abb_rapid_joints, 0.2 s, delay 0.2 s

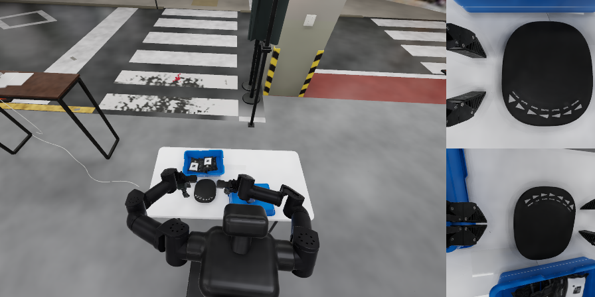R joints -59 -20 81 -101 -15 68 35, 448 58 64, 19 28 -94, 98 2 21, 4. L joints -55 63 -77 -89 4 24 -57, 445 340 11, 8 -15 -99, -100 -7 -7, 62. Camera -122 71 1285, 62 2 -79, 8 -100 3
T_ROB_R: MoveAbsJ [-59.0,-20.2,80.5,-100.8,-14.6,68.0,35.2], vmax, fine, tool0;
T_ROB_R: g_MoveTo 3.7;
T_ROB_L: MoveAbsJ [-54.9,63.2,-76.9,-88.6,4.1,24.4,-57.0], vmax, fine, tool0;
T_ROB_L: g_MoveTo 61.9;

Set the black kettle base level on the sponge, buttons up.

T_ROB_R: MoveAbsJ [-58.6,-13.5,81.8,-91.1,-13.4,64.2,34.9], vmax, fine, tool0;
T_ROB_R: g_MoveTo 3.6;
T_ROB_L: MoveAbsJ [-55.2,62.1,-77.0,-88.4,4.0,24.7,-57.1], vmax, fine, tool0;
